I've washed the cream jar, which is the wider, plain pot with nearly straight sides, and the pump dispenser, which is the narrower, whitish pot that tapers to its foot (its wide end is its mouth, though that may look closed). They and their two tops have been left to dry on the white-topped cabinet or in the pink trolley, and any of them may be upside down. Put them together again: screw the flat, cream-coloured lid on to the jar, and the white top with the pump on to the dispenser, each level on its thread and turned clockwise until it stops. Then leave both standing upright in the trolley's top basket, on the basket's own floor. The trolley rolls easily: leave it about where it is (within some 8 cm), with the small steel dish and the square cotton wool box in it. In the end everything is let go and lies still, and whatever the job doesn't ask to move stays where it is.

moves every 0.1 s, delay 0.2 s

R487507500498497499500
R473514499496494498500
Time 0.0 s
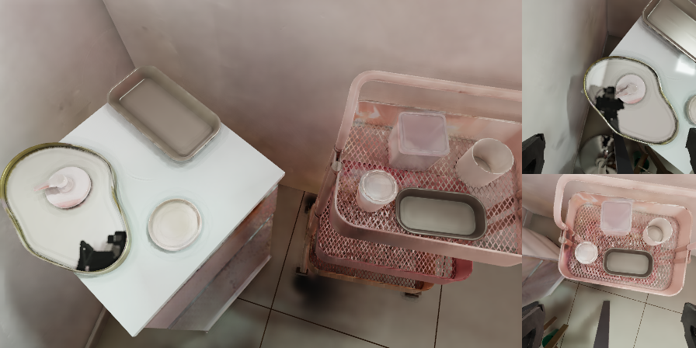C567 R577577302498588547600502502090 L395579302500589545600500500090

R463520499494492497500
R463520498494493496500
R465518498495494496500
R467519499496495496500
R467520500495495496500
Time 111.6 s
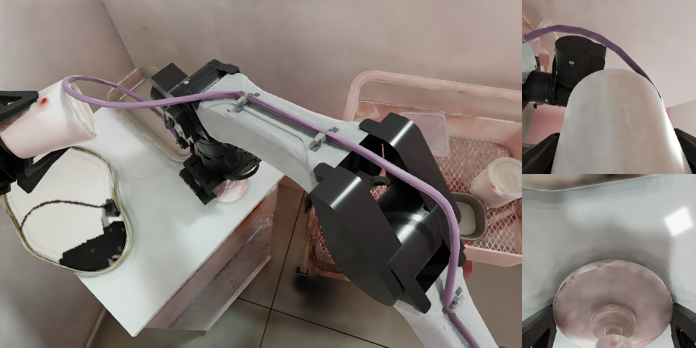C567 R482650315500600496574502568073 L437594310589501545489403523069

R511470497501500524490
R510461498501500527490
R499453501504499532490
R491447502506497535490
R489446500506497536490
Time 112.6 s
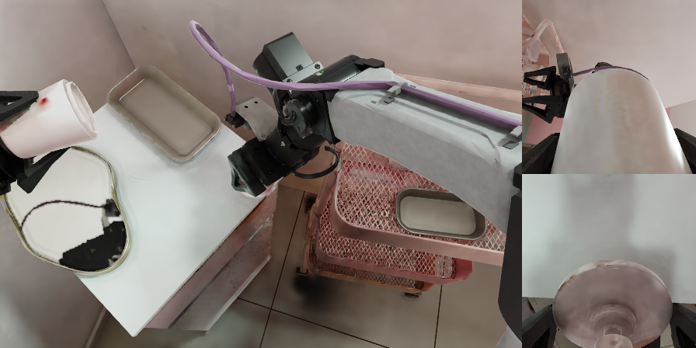C567 R494634312449586495565542563073 L437594310589501545489403523069

R495443495506496536490
R496442494507496536490
R495445494507495534490 L516500499500504500490
R495448494507495531490 L531499497499509500490
R495450494506496529490 L543499496499513499490
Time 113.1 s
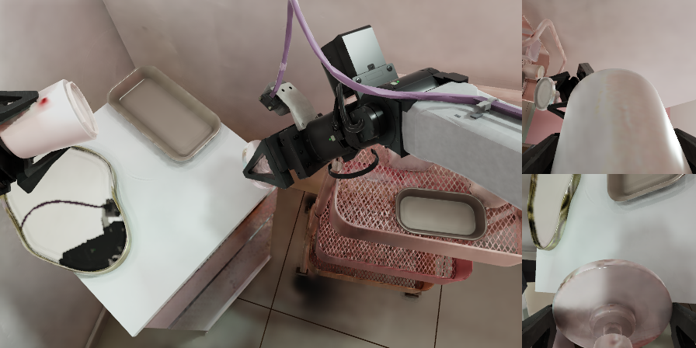C567 R497622311423563498548561563073 L437594310589501545489403524069

R494458494505496522490 L532497497500510499490
R496458494505496521490 L530494501501509500490
R497457494506496522490 L534489501502510500490
R501456492506497524490 L543488501502513500490
R500460493506497519490 L533492500501510500490
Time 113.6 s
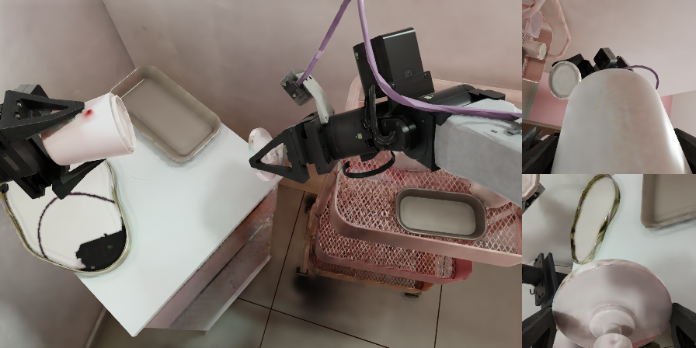C567 R497613311409542499532570564073 L453595308596501529493404528069

R500457494506496520490 L531494501500509499490
R500455493507496521490 L534494500500510499490
R503457491506496522490 L540492500500511499490
R502460492506496519490 L533490499502510499490
R501459493508496517490 L527489500502508499490
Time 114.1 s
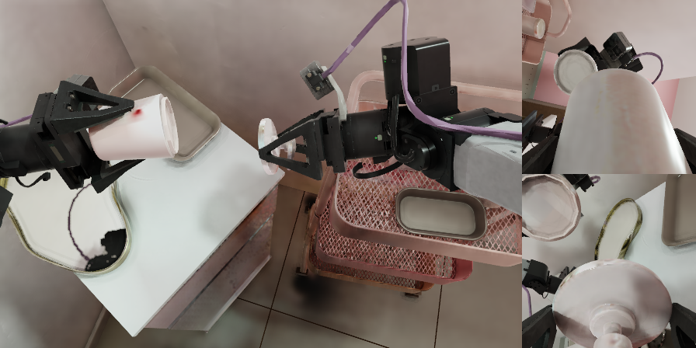C567 R499608310404526501521575563073 L466596307599502515497405531069

R501461493508496516490 L523490501502507499490
R501463491508496514490 L523491501502507499490
R502465492508496513490 L522491499501507499490
R501467492508496511490 L518492499501505499490
R501471492508496509490 L515492500501504499490
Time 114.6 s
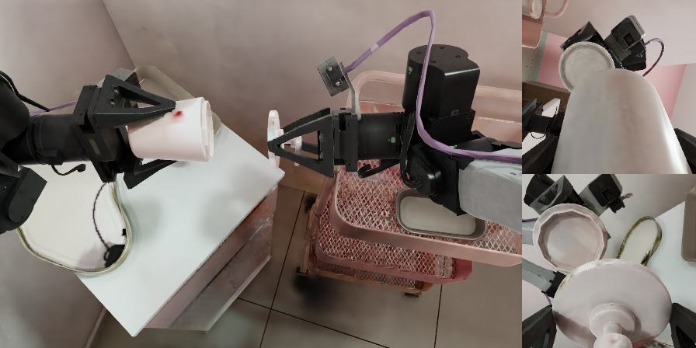C567 R499602310401512501510577563073 L475595306600501506500405531069

R501475491507496508490 L514492500502504499490
R502478492506497507490 L513492501502504499490
R502481492505497507490 L513491500502504499490
R502483492505497506490 L513491500502504499490
R501486493505497505490 L511492500501503499490
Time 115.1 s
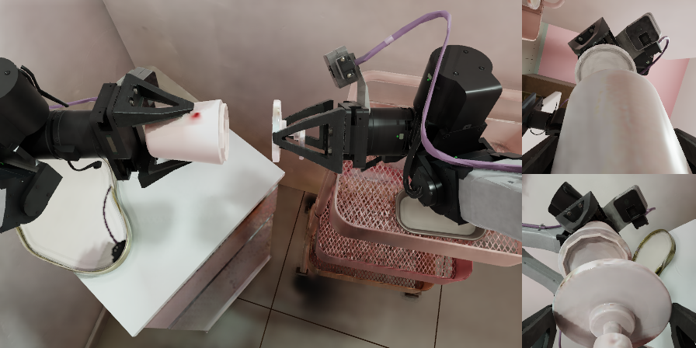C567 R500596310400504501503576565073 L479595306600501502501405532069

R501489493504498503490 L508493501
R500490493504498502490 L505493501
R500492493504498502490 L505492501
R500492493504498502490 L505492501
R500492494503498501490 L505492501
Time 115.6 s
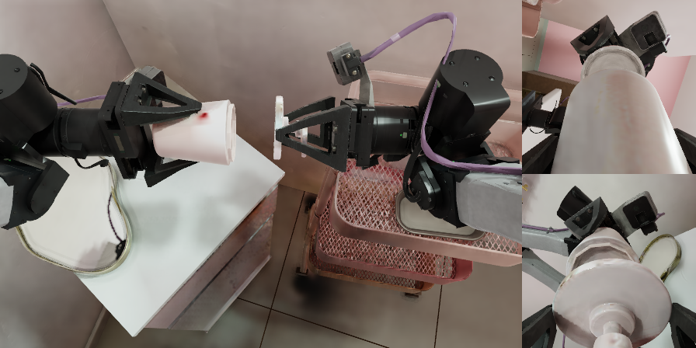C567 R500595309400500500500575566073 L480595305600501500501405532069

R500493496503499501490 L504494500
R500495497 L502497500
R500495498
R500496499
R500497499
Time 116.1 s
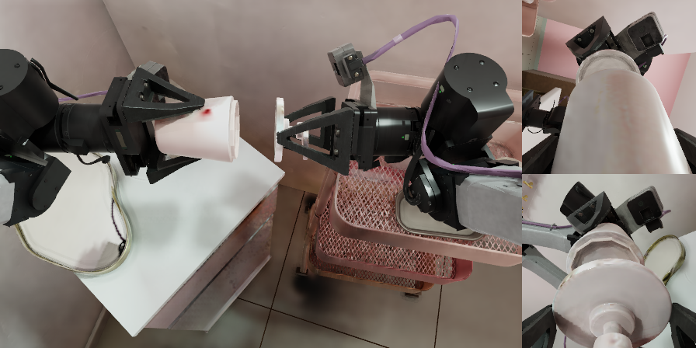C567 R500594308400499499499574568073 L481593305600501499501405531069

hold
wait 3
R497501500499499499490
R495502500499498498490
R490501500
R486499501
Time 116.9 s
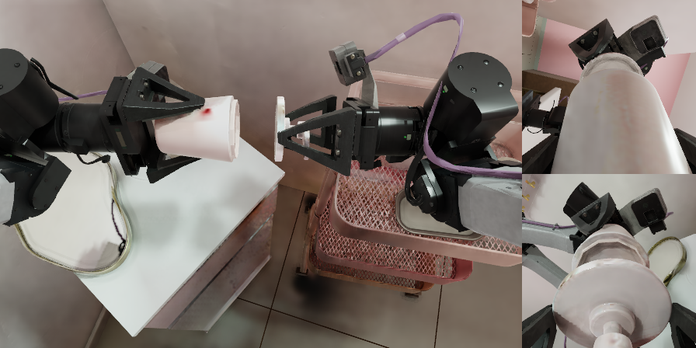C567 R500593308400500499499574568073 L481593306600501499501405531069

R482496502
R482496505
R482497508
R482499510501503500490
R483501511501503499490
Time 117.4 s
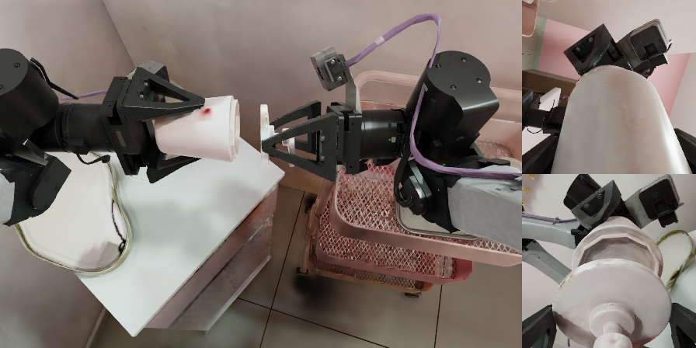C567 R494593306400500495497574568073 L481593306600501499501405531069

R485503511500503499490
R486503511500503499490
R487505511499503499490
R489505511
R488505509
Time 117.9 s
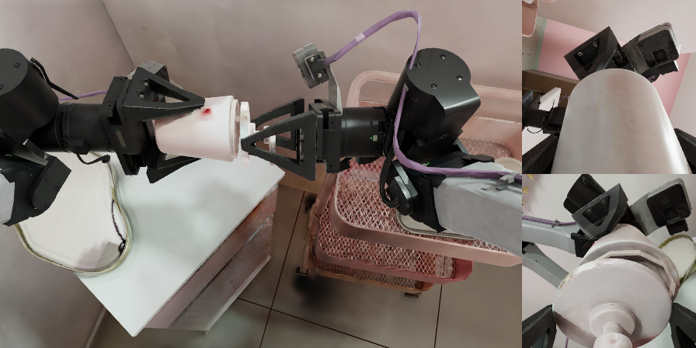C567 R490592306400501496498573569073 L481593306600501499501405531069

R486504507
R485503505
R487502503
R492502504
R492503504
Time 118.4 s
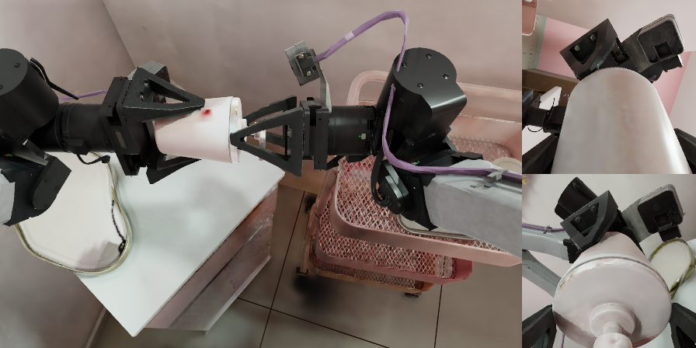C567 R488593308400501498500573568073 L481593305600500498501405531069

R492502504
R492502504
R492502504
R493502503
R494502500 L501500498
R495502499 L502500497
R495502499 L502500497
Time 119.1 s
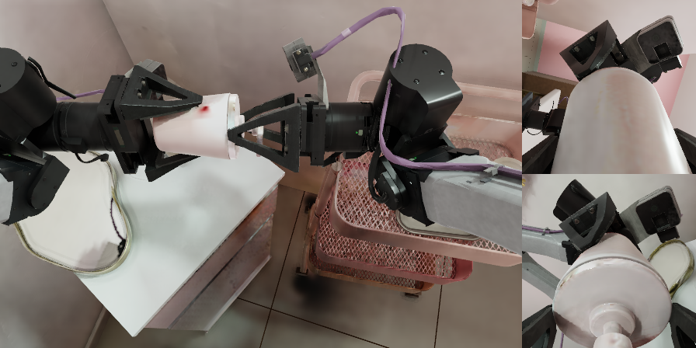C567 R487593309400501499500573568073 L481593306600500500500405531069

R494502499497499500490 L503500497503501500490
R493502499494499500490 L504500497506502500490
R494502499490499500490 L504500497518502500490
R494502498488499500490 L504500497529502500490
R494501498486499500490 L504499497538502499490
R495501498486499500490 L504498497542502499490
R495501498485499500490 L505498496544501499490
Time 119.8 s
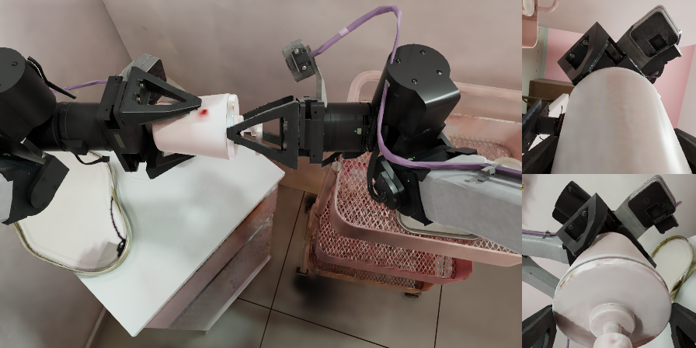C567 R487593309400501499500579562073 L480594307600501500501401511069

R495500498485499500490 L505499496546502499490
R495500498484499500490 L505499496547502499490
R496500498483499501490 L505499495548502499490
R496501498481499500490 L506499495550502499490
R496502498479499500490 L506500494551502499490
